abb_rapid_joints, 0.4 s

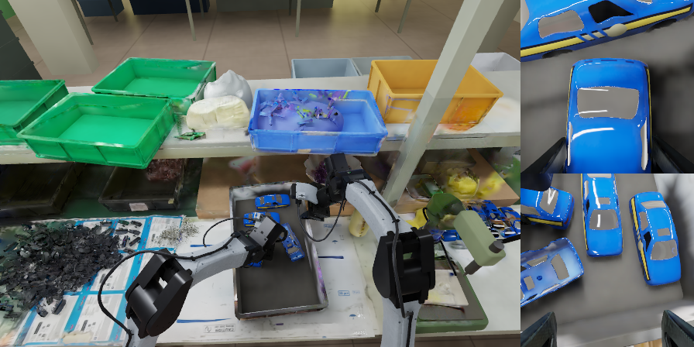R joints 8 118 106 -54 -32 -76, 467 -153 170, 26 57 -78, 96 -7 27, 67. L joints -46 123 88 -27 -23 -26, 402 -7 60, 59 -4 -81, -20 -97 -11, 51. Camera -80 -21 890, 70 0 -71, -3 -100 -3
T_ROB_R: MoveAbsJ [8.4,118.2,106.1,-54.1,-32.0,-75.7], vmax, fine, tool0;
T_ROB_R: g_MoveTo 66.5;
T_ROB_L: MoveAbsJ [-45.7,122.8,88.3,-27.0,-23.3,-25.9], vmax, fine, tool0;
T_ROB_L: g_MoveTo 51.3;

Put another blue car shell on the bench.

T_ROB_R: MoveAbsJ [8.4,118.2,106.0,-54.1,-32.0,-75.7], vmax, fine, tool0;
T_ROB_R: g_MoveTo 65.7;
T_ROB_L: MoveAbsJ [-46.1,120.3,91.0,-32.0,-23.6,-26.4], vmax, fine, tool0;
T_ROB_L: g_MoveTo 10.4;
